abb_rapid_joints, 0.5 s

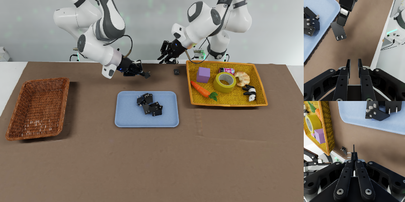R joints 6 -15 24 -148 69 126 -18, 318 -61 116, -17 71 -69, -5 -70 -71, 2. L joints -29 -29 -24 -154 -63 134 56, 251 34 146, -11 -60 -79, -83 -39 41, 18. Camera 1033 -45 868, -58 3 -81, 2 100 2
T_ROB_R: MoveAbsJ [5.7,-15.2,24.3,-148.2,68.7,126.0,-18.1], vmax, fine, tool0;
T_ROB_R: g_MoveTo 2.0;
T_ROB_L: MoveAbsJ [-28.5,-28.5,-24.0,-153.7,-63.4,133.6,56.0], vmax, fine, tool0;
T_ROB_L: g_MoveTo 18.5;

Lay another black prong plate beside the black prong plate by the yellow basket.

T_ROB_R: MoveAbsJ [8.2,-26.2,24.5,-157.5,75.9,126.7,-14.0], vmax, fine, tool0;
T_ROB_R: g_MoveTo 0.0;
T_ROB_L: MoveAbsJ [-28.1,-21.4,-22.9,-149.0,-67.9,132.3,52.9], vmax, fine, tool0;
T_ROB_L: g_MoveTo 17.7;
